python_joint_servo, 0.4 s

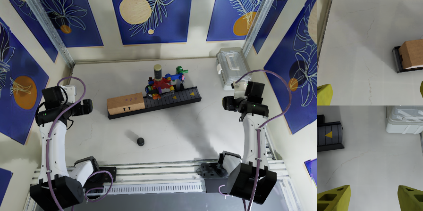R joints -19 55 50 -43 -12 -16, 274 -361 203, 68 -2 -74, 2 -100 4, 50. L joints 16 54 55 -49 8 9, 268 360 228, 67 5 -74, 8 -100 0, 93. Camera -196 -23 941, 53 1 -85, -3 -100 -3
right.servo_j([-0.327, 0.955, 0.866, -0.747, -0.218, -0.288])
right.gripper.move(0.050)
left.servo_j([0.282, 0.950, 0.968, -0.855, 0.132, 0.158])
left.gripper.move(0.093)

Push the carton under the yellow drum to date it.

right.servo_j([-0.322, 0.940, 0.958, -0.837, -0.160, -0.152])
left.servo_j([0.287, 0.948, 0.965, -0.839, 0.135, 0.163])
